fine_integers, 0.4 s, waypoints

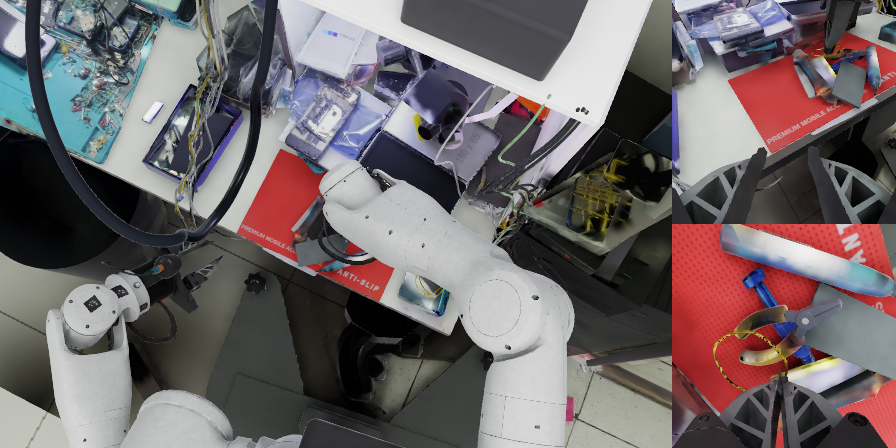R 427 135 42, 10 13 -99, -81 59 -1, 0. L 292 329 84, 70 -44 -56, -59 -80 -11, 36. Camera 129 41 1261, 23 8 -97, 31 -95 0
42750,13457,4181,-13530,26615,1066,40,29249,32856,8438,24564,-8872,13572,3575

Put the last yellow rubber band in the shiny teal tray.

41677,13411,8545,-13500,26593,1071,0,29248,32863,8436,24564,-8878,13564,3512
